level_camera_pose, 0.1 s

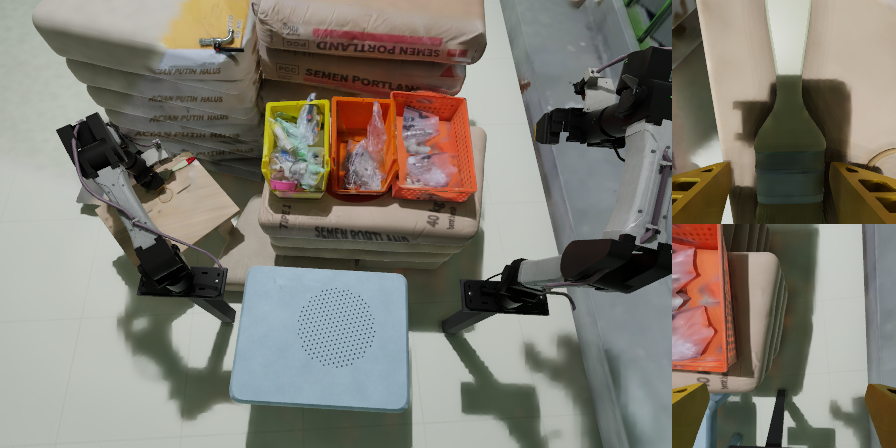R 487 660 488, -1 89 45, 100 3 -3, 94. L -584 1146 661, 20 97 15, 61 0 -80, 57. Camera 954, 1 92 40, 100 -2 0
R622665372499589545600503497094 L354787415520597515561500420057

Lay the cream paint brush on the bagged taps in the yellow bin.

L355787415520597514561499421053
